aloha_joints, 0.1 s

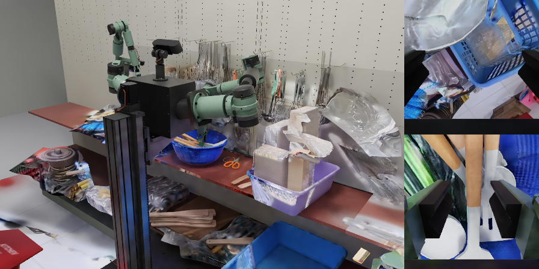R joints 7 100 -7 -77 75 63 1, 374 108 117, 29 25 -92, 89 27 36, 35. L joints -5 32 -81 -118 -139 142 -64, 274 521 447, 23 -5 -97, -62 -78 -11, 75. Camera -1126 -1151 875, 72 61 -34, 64 -76 0
[-0.088, 0.557, -1.411, -2.064, -2.425, 2.477, -1.111, 1.00, 0.124, 1.749, -0.121, -1.348, 1.300, 1.097, 0.016, 0.46]

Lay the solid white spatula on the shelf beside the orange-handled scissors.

[-0.088, 0.557, -1.411, -2.064, -2.425, 2.477, -1.111, 1.00, 0.100, 1.767, -0.132, -1.315, 1.287, 1.085, 0.001, 0.43]
